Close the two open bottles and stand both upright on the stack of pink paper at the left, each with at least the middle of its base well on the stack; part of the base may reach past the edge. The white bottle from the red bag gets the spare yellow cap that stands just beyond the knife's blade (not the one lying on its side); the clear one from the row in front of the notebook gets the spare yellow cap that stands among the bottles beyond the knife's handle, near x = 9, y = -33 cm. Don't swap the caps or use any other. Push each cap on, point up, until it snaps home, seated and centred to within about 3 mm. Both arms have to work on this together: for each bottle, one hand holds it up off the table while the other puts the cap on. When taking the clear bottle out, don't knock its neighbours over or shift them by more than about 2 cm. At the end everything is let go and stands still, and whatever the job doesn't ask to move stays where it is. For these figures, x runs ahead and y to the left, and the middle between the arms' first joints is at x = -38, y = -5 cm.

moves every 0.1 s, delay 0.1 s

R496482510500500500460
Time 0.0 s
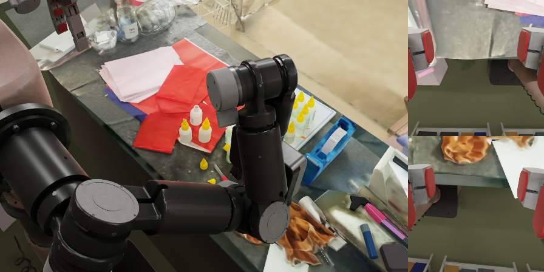C549 R528707376498600499564501423105e525654345 L396706538502600500565499424106e364653540

R493465520500501500460
R496477514500500500464e503473506
R500494503500500500469e504489495
R502499499
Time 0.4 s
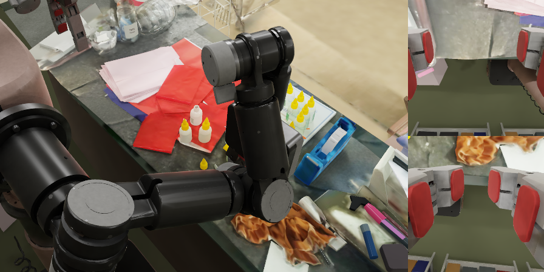C549 R526699381498600499565501424033e526646349 L396706538502600500565499424106e364653540

hold
hold
hold
hold
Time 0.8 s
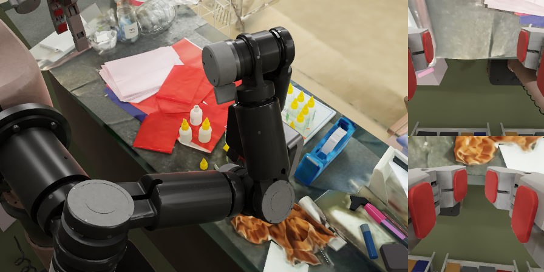C549 R526699380497600499565501424028e526646348 L396706538502600500565499424106e364653540

R500499500500500500505
R500500500500500500505
R501500500500500500505
R500500500500500500505
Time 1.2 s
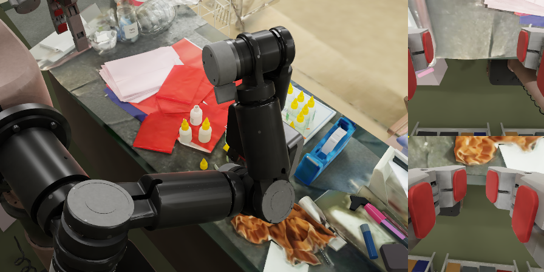C549 R526699380497600499565501424030e526645349 L396706538502600500565499424106e364653540

R497500507501499500505e499500503
R488500527503496502500e496497513
R476501552505492503500e491494525
R467501573506488502500e486490535
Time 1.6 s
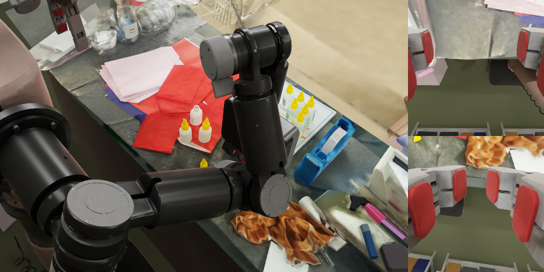C549 R522699389495600502568505427031e524644353 L396706538502600500565499424106e364653540

R461499585508486500500e480486541
R460498591509484497500e474484543
R461497593510483494500e469481543
R464495589510483490500e466480540
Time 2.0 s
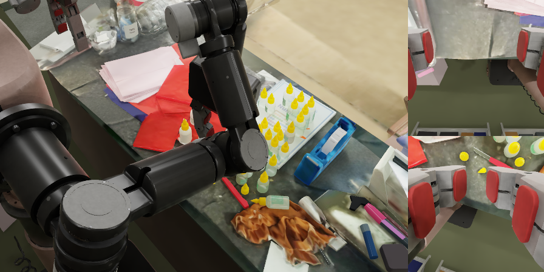C549 R506699428495599514583512445029e515639370 L396706538502600500565499424106e364653540

R468492582510484488505e465481534
R473490569510486488500e468484527
R480490551508489490505e475488518
R489493530504493493505e484492511
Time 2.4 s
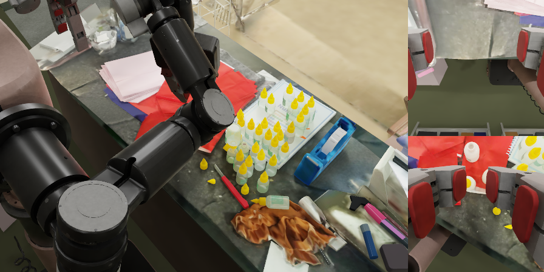C549 R493695461507595529594504467030e502632383 L396706538502600500565499424106e364653540

R496497510501498497500e493496504
hold
hold
hold
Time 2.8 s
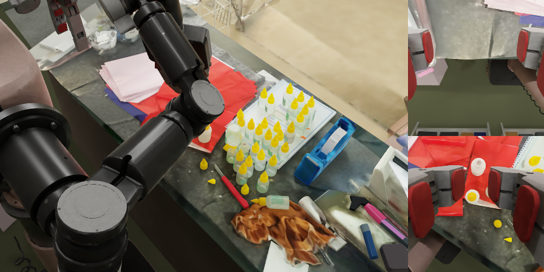C549 R491694466510594532596500470035e498631386 L396706538502600500565499424106e364653540

hold
R503516509e499512502
R507551524501500501500e493535507
R508576528e487551507
R504565517498500500500e485539506
R499529505e492515503
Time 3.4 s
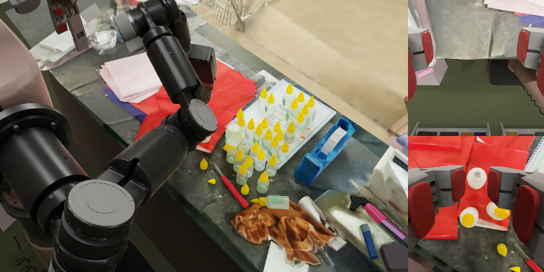C549 R495716475509594533595501470033e496643387 L396706538502600500565499424106e364653540

R499505501
hold
hold
R500500500500500500505
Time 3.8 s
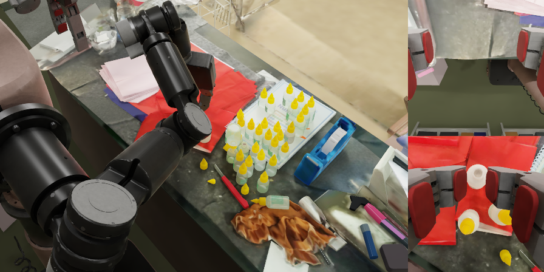C549 R494720476509594532596500470028e494646388 L396706538502600500565499424106e364653540

R500500500500500500506
hold
hold
R501507502500500500505e500506499
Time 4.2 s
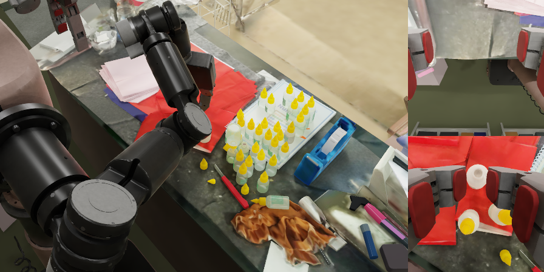C549 R494720476509594532596500470031e493646388 L396706538502600500565499424106e364653540

R503521507e496512500
R503524506e496513500
R500512502e499507499
R499502500
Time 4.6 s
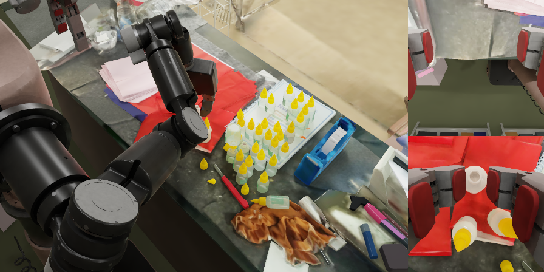C549 R496727478509594532595500470031e492649389 L396706538502600500565499424106e364653540

hold
hold
hold
hold
R500500500500500500487
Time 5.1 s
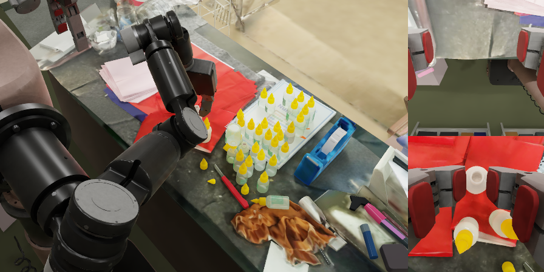C549 R495727478509594532595501470030e492649389 L396706538502600500565499424106e364653540

R501501500500500500487
hold
R500500500500500500506
hold
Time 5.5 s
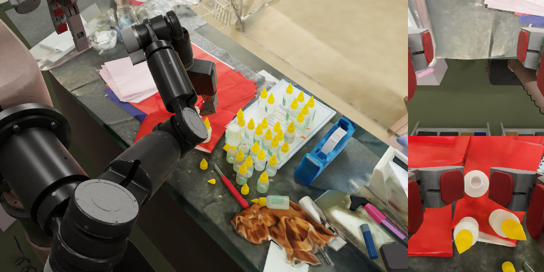C549 R495727478509594532595501470016e492649389 L396706538502600500565499424106e364653540

hold
hold
hold
hold
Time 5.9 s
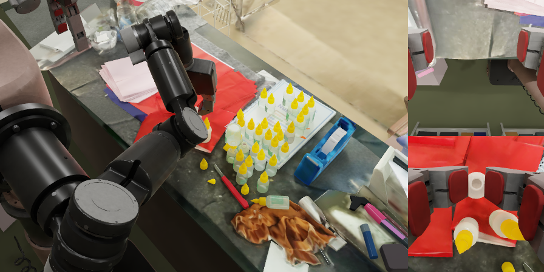C549 R495727479509594532596501470015e492649389 L396706538502600500565499424106e364653540

hold
hold
hold
hold
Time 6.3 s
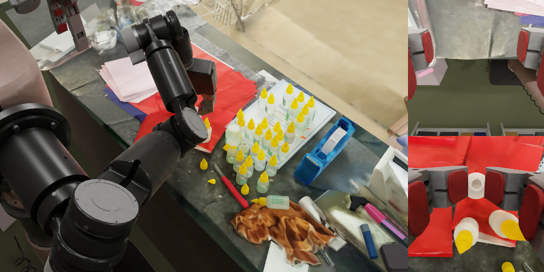C549 R495727479509594532596501470015e492649389 L396706538502600500565499424106e363652540

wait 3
R500481500 L506489492500506496460
R499461499 L512478485500511491460
R497457491 L514475484500512489481e487481509
R495461481 L514475484500512490486e481478512
R494465476 L511475486501512491500
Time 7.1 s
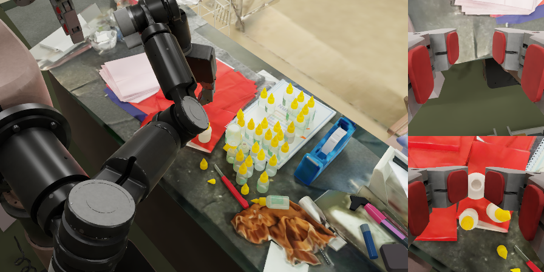C549 R495712475510594532595500470015e493642389 L402697532515599497551490415050e362647542

R492466475 L512474484500512490500
R492466475 L513474484500512489500
R493465474 L514475484500512489500e490486504
R495480487e508490495 L508486491500506494500e491490504
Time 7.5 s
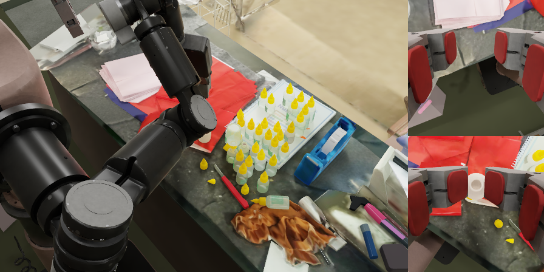C549 R491698463510594531595500470015e496640387 L407686524529596493532484407053e359642543

R499496499e506495496 L500497500
R502500499
hold
hold
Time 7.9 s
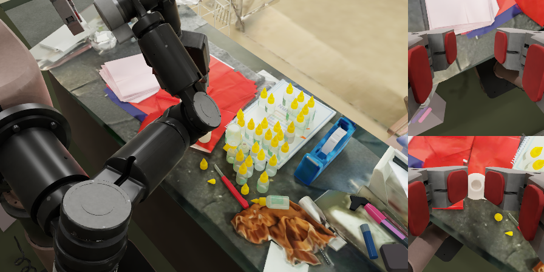C549 R490695461509594532596501471015e498638386 L409684523532594493528483406052e357639544

R501503499500499500500e502505499
R501512495500496499500e504515497
R500523489499492498500e506527494
R498533484499489498500e506538491
R494539479499488499500e505546487
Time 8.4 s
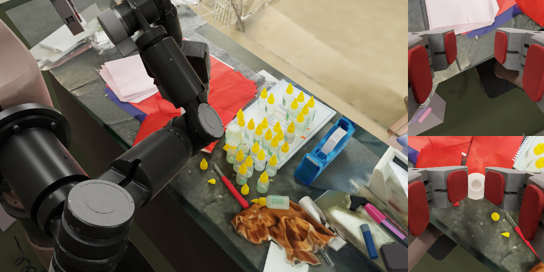C549 R490701458509594532598498479015e499646384 L409684523532594493529483406052e357639544

R490541474499487500500e502550484
R486541471499486500500e499551480
R482539469500486501500e495549477
R481534468500488502500e493545476
